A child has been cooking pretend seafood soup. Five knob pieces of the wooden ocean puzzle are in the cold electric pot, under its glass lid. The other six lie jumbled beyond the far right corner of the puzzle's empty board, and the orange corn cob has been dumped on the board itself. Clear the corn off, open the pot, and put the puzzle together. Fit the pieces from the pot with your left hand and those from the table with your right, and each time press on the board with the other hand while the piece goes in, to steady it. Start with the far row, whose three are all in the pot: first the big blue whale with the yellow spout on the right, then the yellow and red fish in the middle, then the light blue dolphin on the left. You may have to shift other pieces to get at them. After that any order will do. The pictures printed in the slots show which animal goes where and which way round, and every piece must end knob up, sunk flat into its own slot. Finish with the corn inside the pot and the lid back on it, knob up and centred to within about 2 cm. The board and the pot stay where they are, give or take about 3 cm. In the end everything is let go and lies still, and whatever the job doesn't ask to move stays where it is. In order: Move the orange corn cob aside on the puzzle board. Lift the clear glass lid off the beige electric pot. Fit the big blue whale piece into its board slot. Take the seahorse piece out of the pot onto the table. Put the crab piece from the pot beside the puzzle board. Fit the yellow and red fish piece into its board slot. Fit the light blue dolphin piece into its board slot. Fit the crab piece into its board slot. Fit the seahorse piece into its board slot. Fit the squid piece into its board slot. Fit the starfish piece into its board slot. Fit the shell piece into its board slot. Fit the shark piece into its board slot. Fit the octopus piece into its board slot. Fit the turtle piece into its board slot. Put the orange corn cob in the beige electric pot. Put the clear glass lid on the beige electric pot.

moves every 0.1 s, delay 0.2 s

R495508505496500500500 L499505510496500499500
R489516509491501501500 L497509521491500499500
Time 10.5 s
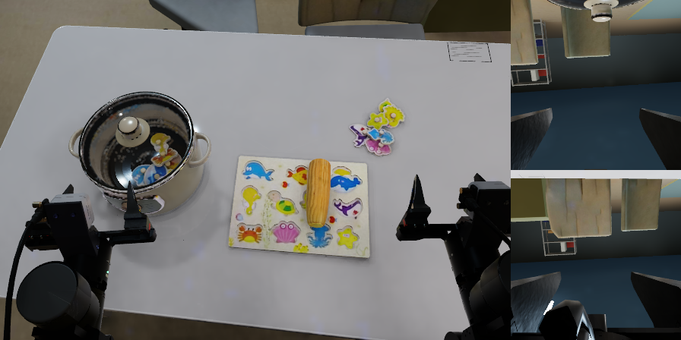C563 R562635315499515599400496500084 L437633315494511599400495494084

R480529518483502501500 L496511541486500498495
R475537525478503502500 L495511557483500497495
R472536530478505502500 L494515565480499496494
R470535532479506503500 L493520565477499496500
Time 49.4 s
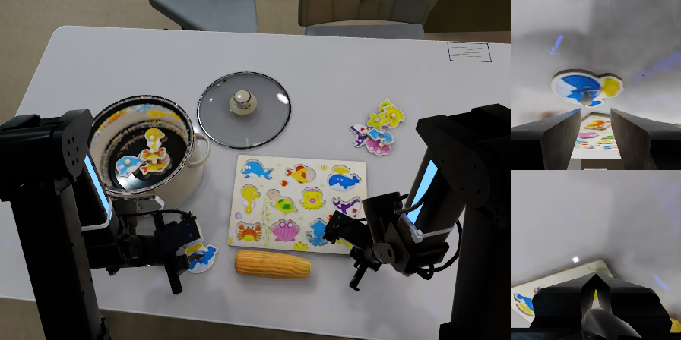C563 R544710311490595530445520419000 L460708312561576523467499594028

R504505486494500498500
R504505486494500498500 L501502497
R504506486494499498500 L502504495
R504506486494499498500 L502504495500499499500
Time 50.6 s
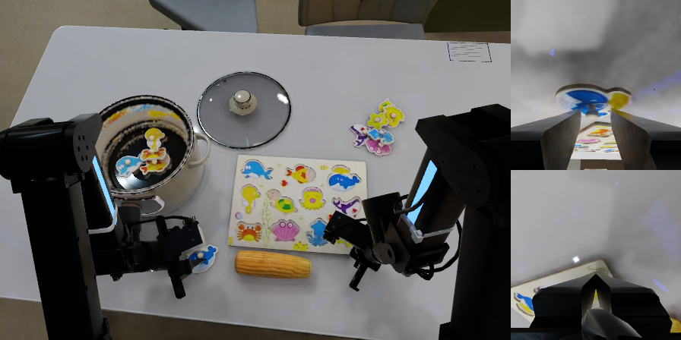C563 R544710311491595530445520419000 L461712310563574524466499594028

R504505486494499498500 L500500500500500500500
R504506486494500498500 L500500500500500500500
R504506486495500498500
R504505486495499498500
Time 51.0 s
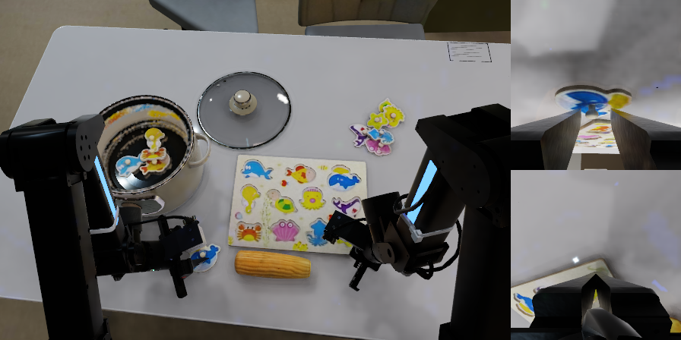C563 R544710311491595529445520419000 L462711311564573524466499594028

R504505487495500499500 L500500499500500500485
R504505486494500499500 L500499499500500500485
R504505486494499499500 L500499499500500500478
R504506486494499498500 L500499499500500500485
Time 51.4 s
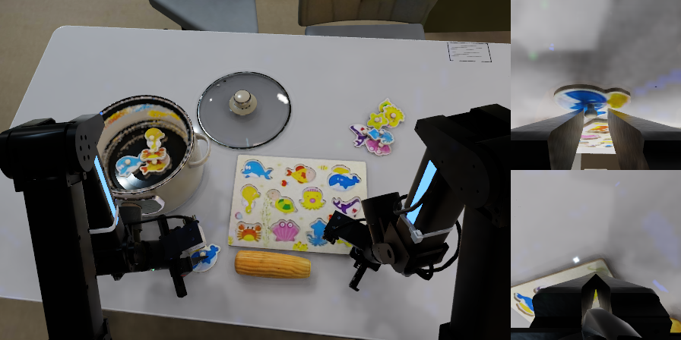C563 R544710311491595530445520419000 L462711311564573524466499594015

R504506486494500498500 L499499500500500500490
R504505486494500498500 L499499500500500500490
R504505486494499498500 L500500500500500500490
R504506486495499498500 L500497500
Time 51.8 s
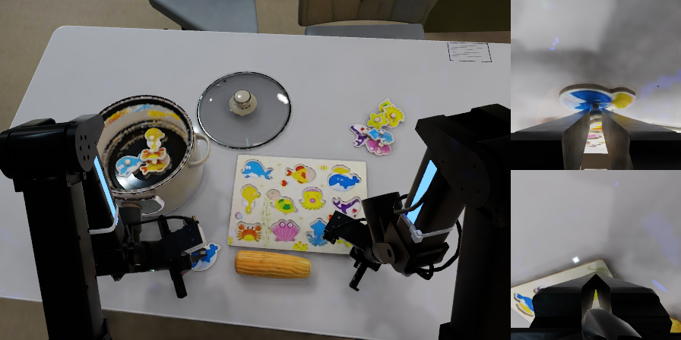C563 R544710311491595529445520419000 L462711311565573524466499594011

R504506486495500499500 L500494500
R504505486495500499500 L500490500
R504505487494499498500 L500487499
R504505486494499498500 L500485499
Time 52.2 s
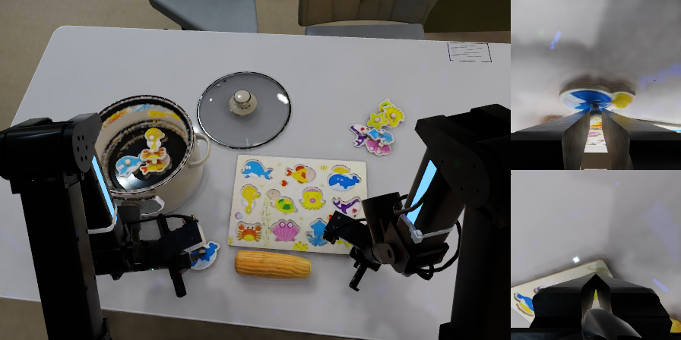C563 R544710311491595530445520419000 L462710311564573524466499594011

R504506486494500498500 L500484498
R504506486494500499500 L500491498
R504505486495500499500 L500497498
R504505486495499499500
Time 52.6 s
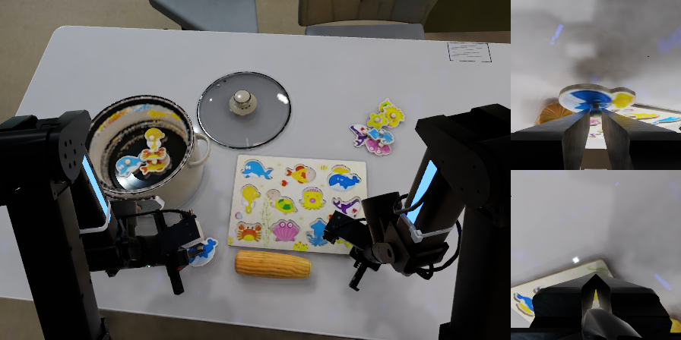C563 R544710311491595529445520419000 L462704311564572524466498594011

R504505486494499498500
R504505486494500498500
R504506486494500498500
R504506486495499498500
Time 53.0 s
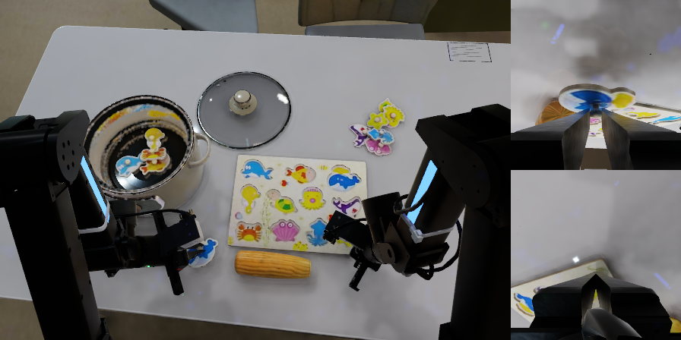C563 R544710311490595530445520419000 L462704311565573524466499594011

R504505486495499498500
R504505487495500498500 L505495503501501501490
R504506486494500498500 L511490506
R504505486494500499500 L530487515502505502490
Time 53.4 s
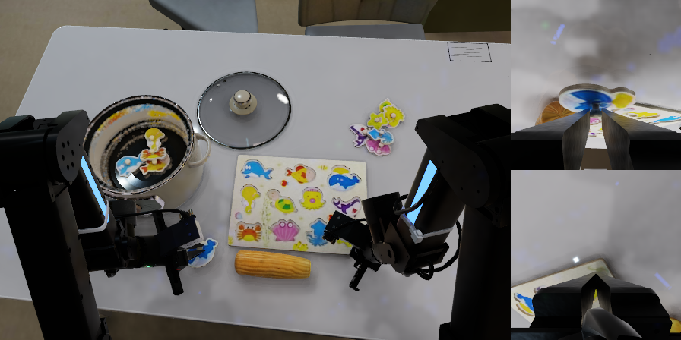C563 R544710311491595530445520419000 L463703311565572524467498594011

R504505486494500499500 L545487522503507503490
R504506486494499499500 L557492526502509503490
R504506486494499498500 L560498527500509503490
R504505486494500498500 L562501525498509504490
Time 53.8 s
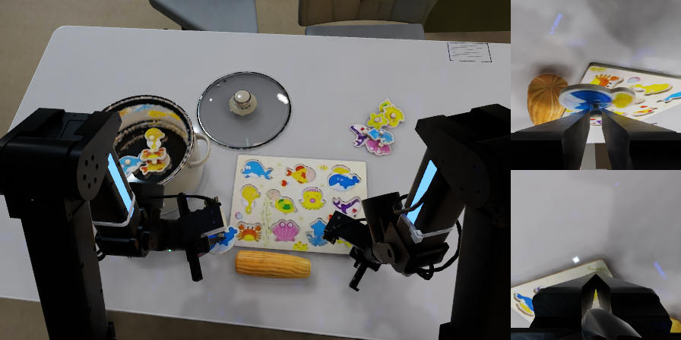C563 R544710311490595530445520419000 L479697318566572519479493598011

R504505486494500498500 L562503523498510504490
R504505486495499498500 L561504522498510503490
R504506486495499498500 L560504522498510503490
R504505486495500498500 L559505524497511503490
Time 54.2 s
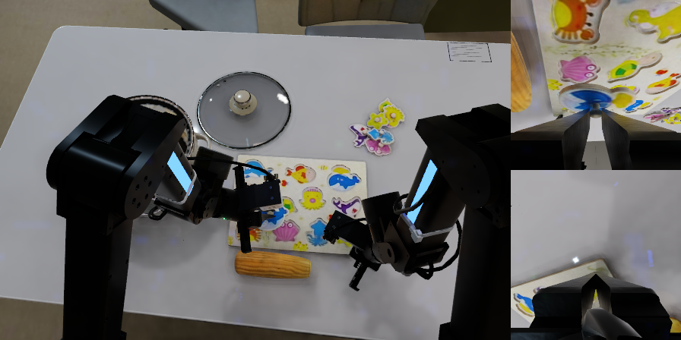C563 R544710311491595529445520419000 L505697328567574508495493600011

R504505486494500498500 L558506526496512503490
R504506486494500499500 L551510531495513502490
R504506486494499499500 L547512533493514501490
R504505486494499499500 L531520524493511501490
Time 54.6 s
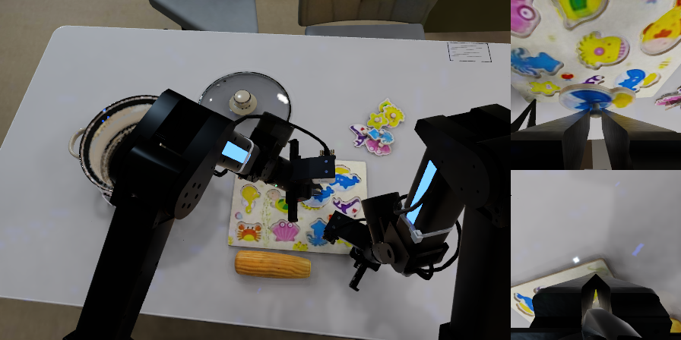C563 R544710311491595530445520419000 L527697339567574498509494599011

R504505486495500498500 L519525512493508501490
R504506486494500498500 L508525502495505501490
R504505486495499498500 L502520497497502501490
R504505486494499498500 L501511498
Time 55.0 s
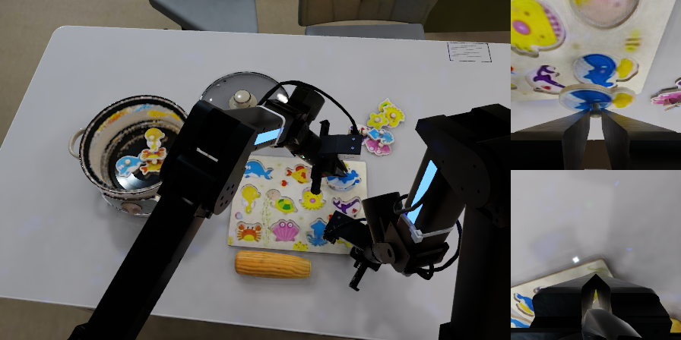C563 R544710311491595530445520419000 L538703350566573485521501598011

R504505486494500498500 L502506499
R504506486494500499500 L502504499
R504505486495499499500 L502503500
R504505486495499499500 L502503500
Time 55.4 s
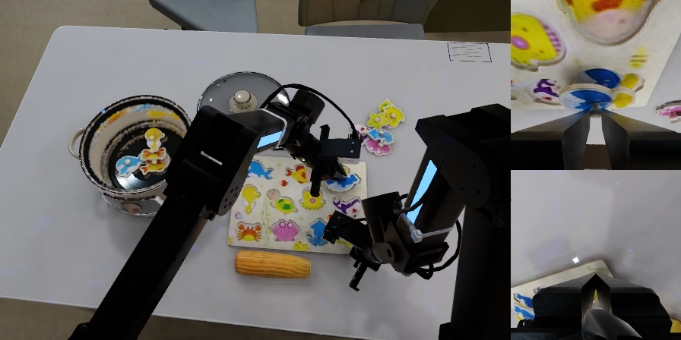C563 R544710311491595529445520419000 L538706349566573483522502597011

R504506486494500498500 L501504499
R504506486494500498500 L501504498
R504505486494499498500 L501502500
R504505486494500498500
